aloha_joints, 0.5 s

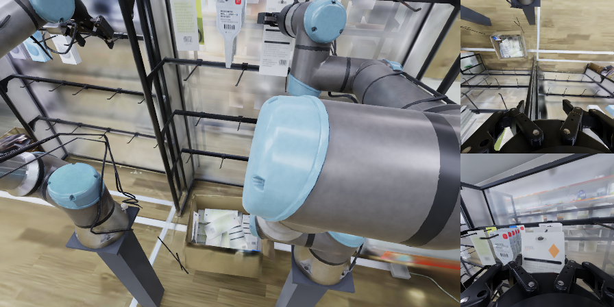R joints 86 -115 129 -176 -70 -179, 482 -139 1206, 92 28 -29, 25 -96 -12, 84. L joints 73 -127 113 -103 -81 -16, 370 395 1145, 48 1 -88, -1 100 1, 87. Camera -346 -122 1453, 71 11 -70, 15 -99 0
[1.270, -2.215, 1.965, -1.793, -1.418, -0.271, 0.99, 1.506, -2.014, 2.258, -3.072, -1.226, -3.129, 0.96]

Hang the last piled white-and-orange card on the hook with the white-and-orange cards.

[1.270, -2.215, 1.965, -1.793, -1.418, -0.271, 0.99, 1.510, -1.748, 2.317, -3.693, -1.229, -3.121, 0.84]
